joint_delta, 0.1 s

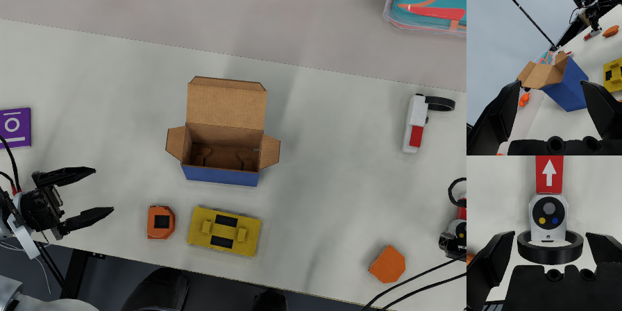R joints -69 -80 85 39 79 49 35, 286 -372 41, 25 -1 -97, 4 -100 2, 78. L joints -32 101 -76 11 45 -85 84, 186 196 169, 52 -85 10, -58 -43 -70, 62. Camera 115 -26 899, 24 7 -97, 28 -96 0

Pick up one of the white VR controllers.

R501500500500500499500501 L500500500500500500500501
